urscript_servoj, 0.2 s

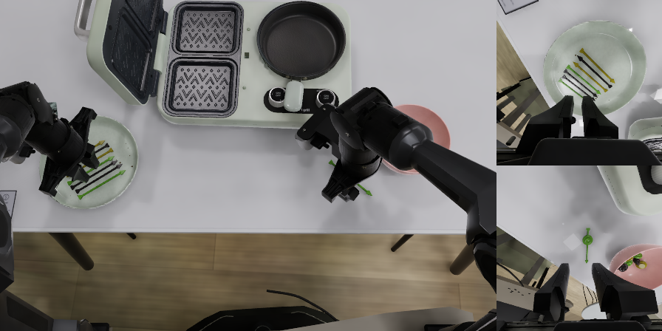R joints 33 100 -65 -7 63 -11, 261 -148 65, -4 -10 -99, 74 -67 4, 37. L joints 8 101 -59 -10 55 -57, 288 308 59, -6 -10 -99, 94 -33 -2, 11. Camera 2 -4 857, 34 4 -94, 0 -100 -4
servoj([0.5693, 1.7496, -1.1279, -0.1160, 1.0957, -0.1866]) # right
rq_move(143) # right
servoj([0.1435, 1.7690, -1.0228, -0.1781, 0.9624, -0.9912]) # left
rq_move(220) # left

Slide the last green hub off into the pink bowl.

servoj([0.5676, 1.7854, -1.1644, -0.1470, 1.1010, -0.1813]) # right
rq_move(140) # right
servoj([0.1308, 1.7500, -1.0088, -0.2194, 0.9475, -0.9135]) # left
rq_move(224) # left
